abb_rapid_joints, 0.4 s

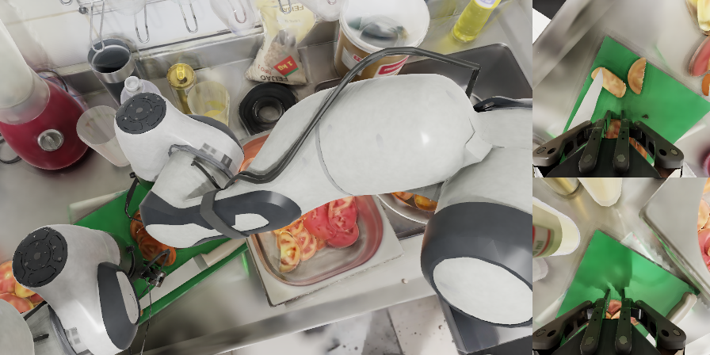R joints 21 47 25 -95 -19 136 92, 492 170 30, -5 5 -100, -63 -77 -1, 25. L joints 19 11 -25 -162 -15 178 -133, 385 256 31, 11 -9 -99, 62 78 0, 24. Camera 202 58 870, 34 -9 -94, -25 -97 0
T_ROB_R: MoveAbsJ [21.4,46.6,25.0,-94.7,-19.0,136.5,92.4], vmax, fine, tool0;
T_ROB_R: g_MoveTo 24.7;
T_ROB_L: MoveAbsJ [18.9,10.9,-25.2,-161.5,-15.0,178.4,-132.7], vmax, fine, tool0;
T_ROB_L: g_MoveTo 24.3;

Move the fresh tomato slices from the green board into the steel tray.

T_ROB_R: MoveAbsJ [22.2,46.9,26.3,-94.7,-17.2,135.8,92.8], vmax, fine, tool0;
T_ROB_R: g_MoveTo 24.4;
T_ROB_L: g_MoveTo 24.0;
